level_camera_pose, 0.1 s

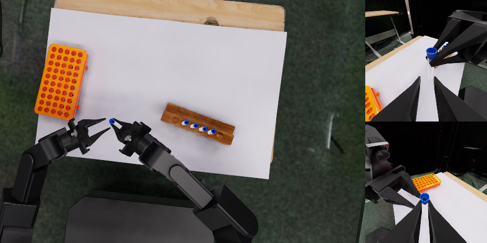R -196 1296 42, -75 34 57, 61 0 79, 12. L -232 1326 38, 82 38 42, 45 0 -89, 27. Camera 1507, 0 100 4, 100 0 0
R451824261425534557561500579012 L442831259582538542545500411027

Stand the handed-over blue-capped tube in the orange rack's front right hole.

R451824261425534557561500579005 L448831261584537541544498410027
